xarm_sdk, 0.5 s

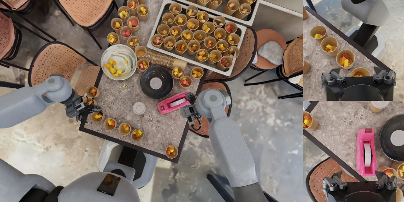R 498 -245 200, -1 1 -100, 75 66 0, 88. L 282 205 154, -37 -32 -87, -67 74 1, 89. Camera 424 -63 1053, 5 1 -100, 31 -95 0
right.set_servo_cartesian([498.5, -244.8, 200.3, -179.9, -0.6, 131.2])
right.set_gripper_position(836)
left.set_servo_cartesian([281.6, 204.5, 153.6, 179.6, -29.3, -137.5])
left.set_gripper_position(847)

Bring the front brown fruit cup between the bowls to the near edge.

finish()
